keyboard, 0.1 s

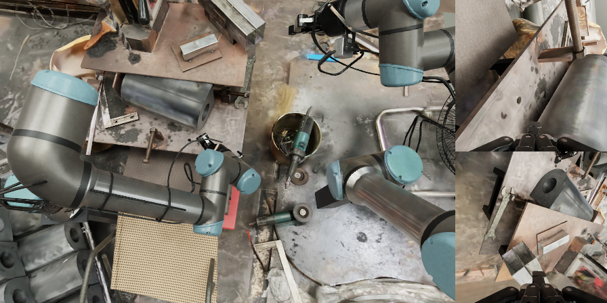R 167 623 537, -57 72 39, -82 -50 -28, 0. L -109 980 363, -53 56 64, -34 -83 44, 0. Camera 1035, -1 95 31, 100 1 0

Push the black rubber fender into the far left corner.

R> x1 L> a2 f1 w6 q1
